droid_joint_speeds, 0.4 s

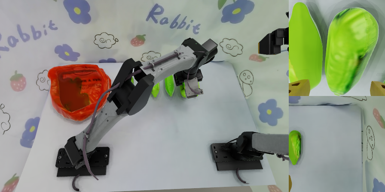R joints -13 77 97 -83 -5 -11, 277 -357 310, 46 -1 -89, -1 -100 1, 94. L joints -55 144 134 -66 0 117, 311 -139 65, 14 -21 -97, -11 97 -22, 55. Camera -51 93 640, 45 -4 -89, -4 -100 3

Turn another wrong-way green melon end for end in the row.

[0.00, 0.00, 0.00, 0.00, 0.00, 0.00, 0.00, 0.01, 0.04, -0.02, -0.01, 0.01, 0.01, 0.42]
